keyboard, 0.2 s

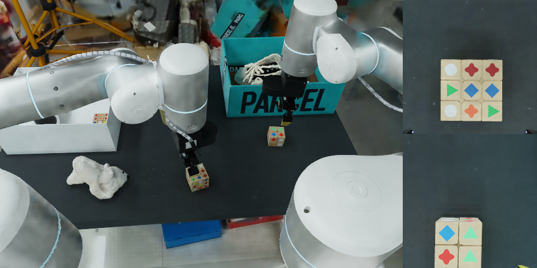R 262 738 698, 0 100 0, 4 0 100, 67. L -42 759 519, 0 100 0, 36 0 -93, 70. Camera 870, 0 77 64, 100 0 0

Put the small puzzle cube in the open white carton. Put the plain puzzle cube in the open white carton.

R> d11 f15 s1
